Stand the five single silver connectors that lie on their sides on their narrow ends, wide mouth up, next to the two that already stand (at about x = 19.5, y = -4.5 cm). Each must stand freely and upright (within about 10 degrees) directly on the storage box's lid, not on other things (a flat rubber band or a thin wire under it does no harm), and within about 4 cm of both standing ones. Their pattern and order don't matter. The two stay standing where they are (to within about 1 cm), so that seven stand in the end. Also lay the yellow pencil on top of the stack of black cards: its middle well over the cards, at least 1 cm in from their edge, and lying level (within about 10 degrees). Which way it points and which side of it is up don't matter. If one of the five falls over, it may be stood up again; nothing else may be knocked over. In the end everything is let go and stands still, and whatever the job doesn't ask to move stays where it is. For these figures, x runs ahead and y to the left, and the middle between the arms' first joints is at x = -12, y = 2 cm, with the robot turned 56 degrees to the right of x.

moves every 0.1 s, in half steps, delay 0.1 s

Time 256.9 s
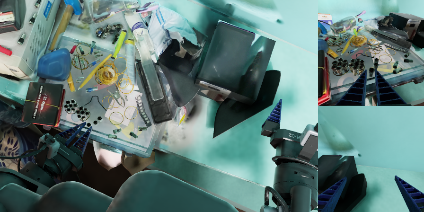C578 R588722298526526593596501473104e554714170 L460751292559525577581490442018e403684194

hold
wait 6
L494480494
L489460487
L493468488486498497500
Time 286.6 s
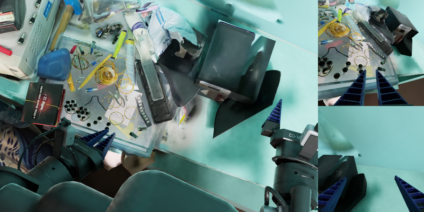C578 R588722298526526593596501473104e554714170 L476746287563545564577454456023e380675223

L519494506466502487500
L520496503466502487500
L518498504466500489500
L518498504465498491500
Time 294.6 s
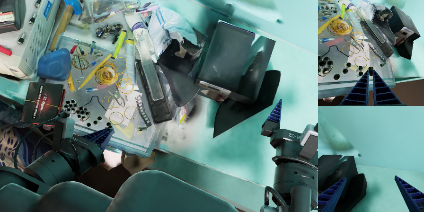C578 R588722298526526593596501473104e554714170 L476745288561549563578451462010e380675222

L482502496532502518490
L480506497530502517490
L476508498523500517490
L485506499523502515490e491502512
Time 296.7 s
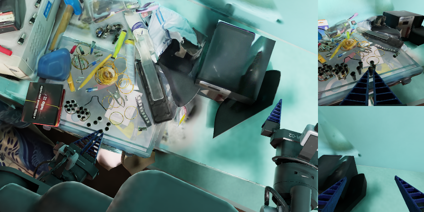C578 R588722298526526593596501473104e554714170 L469750288557526578581500442010e387682212

L502512499
L502508499
L500504500
L500504500
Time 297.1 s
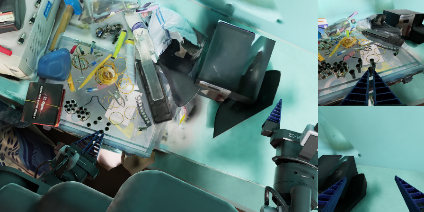C578 R588722298526526593596501473104e554714170 L469751288556526578581500442010e387683213

L502504499500502500514
L502502499500500500507
L500502500500500500505
hold
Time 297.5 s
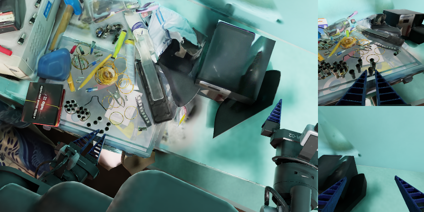C578 R588722298526526593596501473104e554714170 L469752288557526578581500441018e387683213

hold
hold
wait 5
L495480493
L491458486
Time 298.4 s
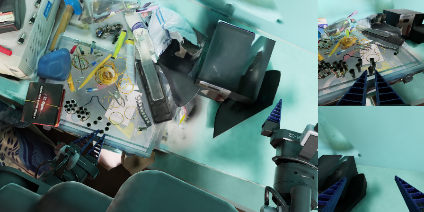C578 R588722298526526593596501473104e554714170 L469752287557526578581500441018e387683213

L495466493488498490500
L505482502475496479500
L511488507472496476506
L511488507470496475506
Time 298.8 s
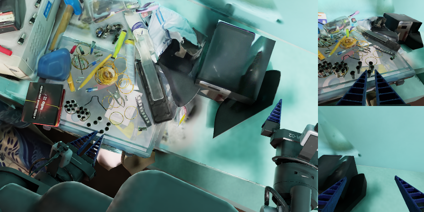C578 R588722298526526593596501473104e554714170 L469747286558529576581485444018e384677214

L511490507468496476500
L511488507468496477500
L510488505469496479500
L513490506469496479500
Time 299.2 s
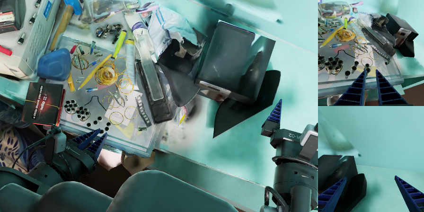C578 R588722298526526593596501473104e554714170 L471746287561536571579461452023e382674217

L513490506469496479500e488488526
L513490506467496480500e487488530
L515490507467496480500
L518490508468496482500
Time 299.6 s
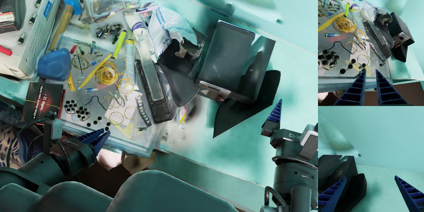C578 R588722298526526593596501473104e554714170 L473745288565544562572437469023e379671223

L518492508469494484500
L519492506469494484500
L520496503464494483500
L521496505465492485500
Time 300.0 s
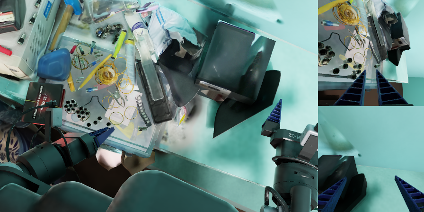C578 R588722298526526593596501473104e554714170 L476744289568551554564424491023e376669236

L521496505466492487500
L521498505466492489500
L521498505465490491500
L523498504465490491500
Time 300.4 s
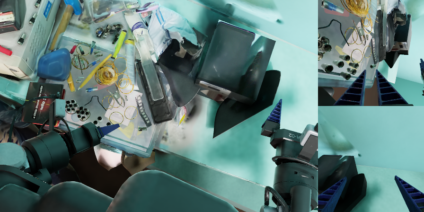C578 R588722298526526593596501473104e554714170 L479745290568558544557420516023e375666251

L522498503466490493500
L518500504464488496500
L520498503464488496500
L520498503465488498500
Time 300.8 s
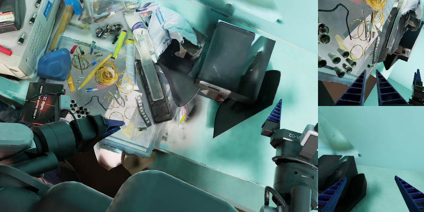C578 R588722298526526593596501473104e554714170 L482746291567566534551426543023e378663264

L520500503467486501500
L518498504467484503500e520496544
L519496500466484506500
L519496500469484507500
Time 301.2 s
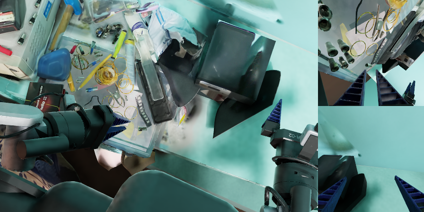C578 R588722298526526593596501473104e554714170 L485747292562575523546441567023e382661274

L522496501471482508500
L521496499472480510500
L518494498473478514500
L518494498476476517500
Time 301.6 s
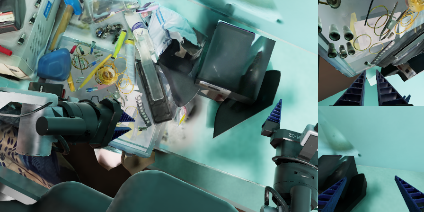C578 R588722298526526593596501473104e554714170 L488747291553584514538462584023e388664282

L520492497481476518500
L522490496483476517500
L520490497485476516500
L517492500489478517500
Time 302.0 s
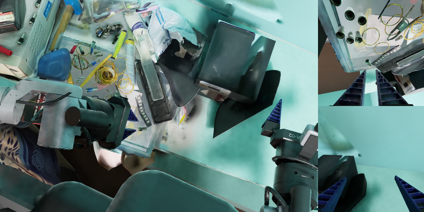C578 R588722298526526593596501473104e554714170 L490746290540591509527479594023e395671288

L513494500492484513500e545540520
L511496496493484511500e546538515
L511496496494480513500
L513494495494480513500
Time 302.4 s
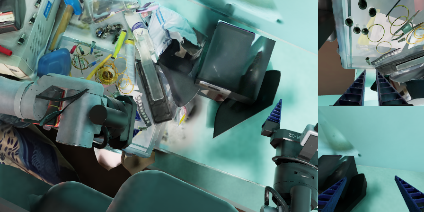C578 R588722298526526593596501473104e554714170 L492746290526596508512489599023e406680293

L509496497496490508500
L504498499
hold
hold
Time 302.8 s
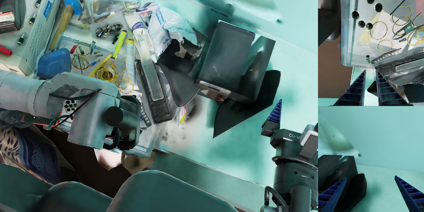C578 R588722298526526593596501473104e554714170 L494745290521597508506491599023e411683295

hold
L501516496492492495500
L499530496484484491500
L493534498485482493500
L496518501492490496500
L498514501
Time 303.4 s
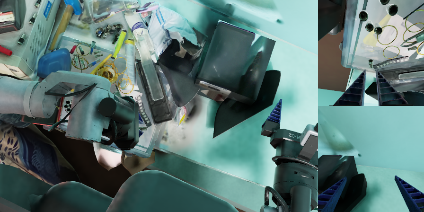C578 R588722298526526593596501473104e554714170 L494750289525597502497499600023e408684292

L501514502
L501516497
L501514497
L499512498
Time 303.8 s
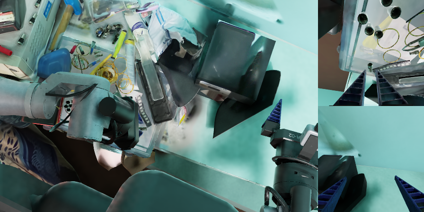C578 R588722298526526593596501473104e554714170 L494752290526597502496499600023e407685291

L499512498
L499512498
L501510497
L501506497
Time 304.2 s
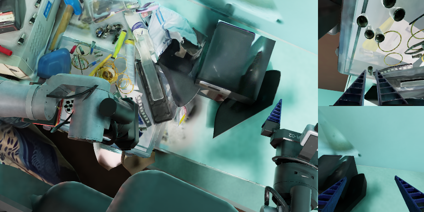C578 R588722298526526593596501473104e554714170 L493754290526597502496499600023e407686291

L501504497
L500504500499500498477
L500502500499500498477
L498500501500500500489
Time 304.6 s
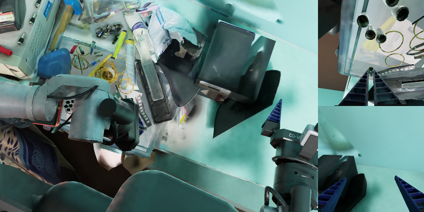C578 R588722298526526593596501473104e554714170 L494755289526596501496500600011e407686290

L498500501501500502490
L498502501501500502490
L500502500500500500490
hold
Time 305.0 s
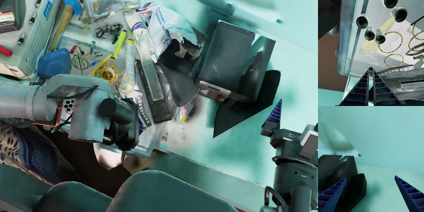C578 R588722298526526593596501473104e554714170 L494755290526597501496500600010e407686290

hold
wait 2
L499486498
L499472498
L497470503507512489490
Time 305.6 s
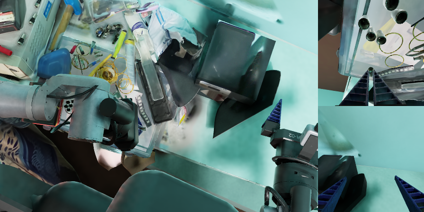C578 R588722298526526593596501473104e554714170 L493754289525597501496500600010e406685290

L490478508514524480490
L481488505518526481490
L484488504520526480490
L484488502521526482490
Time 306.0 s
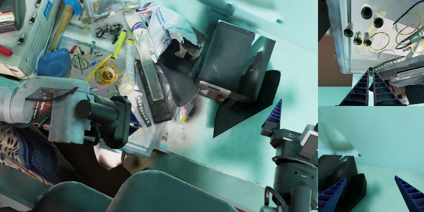C578 R588722298526526593596501473104e554714170 L491750291538592506511489599010e396678286

L484490502524524483490
L485492499525524482490
L484492497524524485490
L484494497526524489490
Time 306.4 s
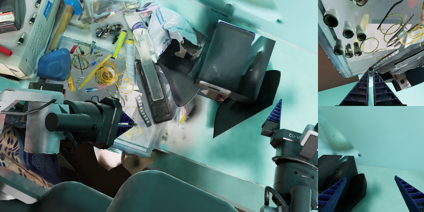C578 R588722298526526593596501473104e554714170 L487749292551585515526469591010e387669279

L485494499528522490490e474482463
L486494497529522492490e475488460
L486494497530520494490
L486492497533520497490
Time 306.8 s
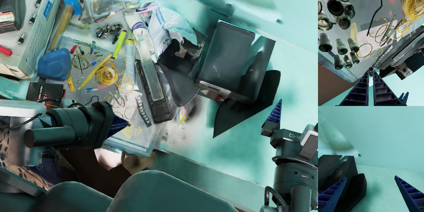C578 R588722298526526593596501473104e554714170 L484748293559577523538448576010e381664272

L486492497531520497490
L488492496531520497490
L485494499532518501490
L484494497533516503490
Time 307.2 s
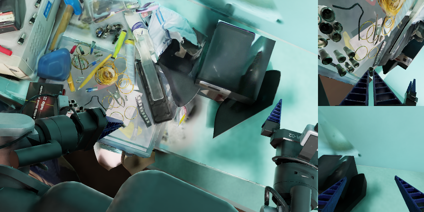C578 R588722298526526593596501473104e554714170 L481747292564570532548431555010e378663264

L486490497534516505490
L485492495532516507490
L487490494534514507490
L487490494534512507490
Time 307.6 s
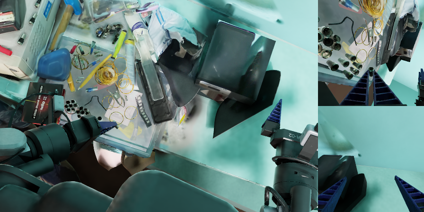C578 R588722298526526593596501473104e554714170 L477746292565564541557423529010e375664254

L487492494533512509490
L486492497532512512490
L486494497533510514490
L486494497533508516490e506514428
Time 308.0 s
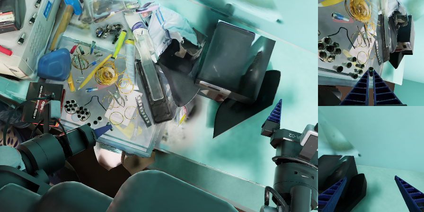C578 R588722298526526593596501473104e554714170 L474745290565558550565424504010e375666242

L486496497533506516490e509516420
L487496498533506514490
L484500497533506516490
L484500497532506518490
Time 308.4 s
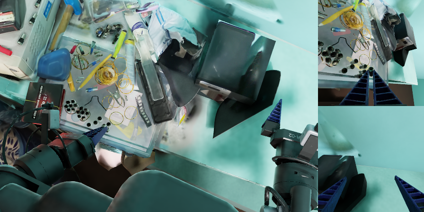C578 R588722298526526593596501473103e554714170 L471744289562551560573434481010e377669226

L484500497532504518490
L485500499532504518490
L481504500531502521490
L481502500531502521490
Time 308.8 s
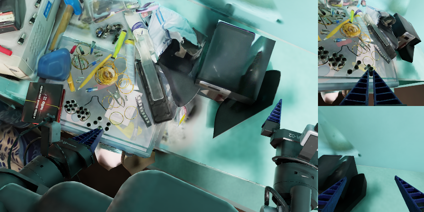C578 R588722298526526593596501473103e554714170 L469744288558544569580452464010e385672209

L483502500531504521490e479500531
L497500497519506510490
L498500501516502509490
L494498502522504513490
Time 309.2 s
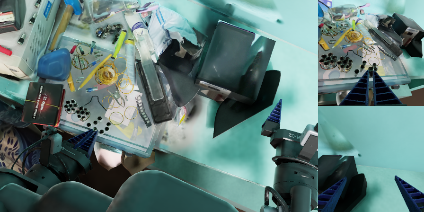C578 R588722298526526593596501473103e554714170 L466745288554538575584469455010e385672208

L494500500519504512490
L494500500520504514490
L492500503523504517490
L492500503520502514490
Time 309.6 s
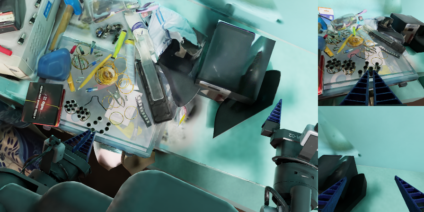C578 R588722298526526593596501473103e554714170 L464745288553532579585486449010e386674208

L497498503508502505490
hold
L502496506
L502494506
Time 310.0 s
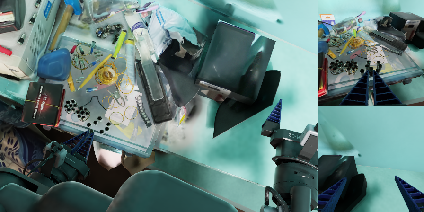C578 R588722298526526593596501473103e554714170 L463746287552530580584493447010e386675208

L502494506
L501496504
hold
hold
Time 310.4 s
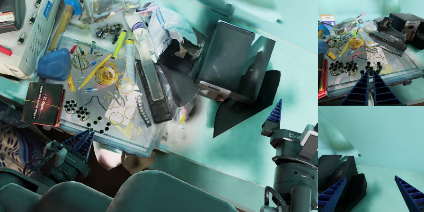C578 R588722298526526593596501473103e554714170 L463745288553530580584493447010e386675209

hold
L501510502508506504490
L503518501513510506490
L501526497511512507490
L501516496506508504490
L499514498
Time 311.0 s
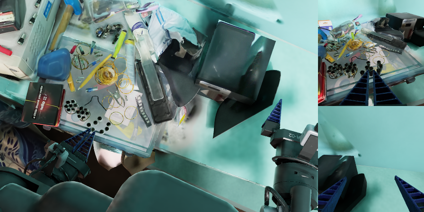C578 R588722298526526593596501473103e554714170 L464748288556525579581499442010e385678213

L501512497
L501514497
L501514496
L499514498
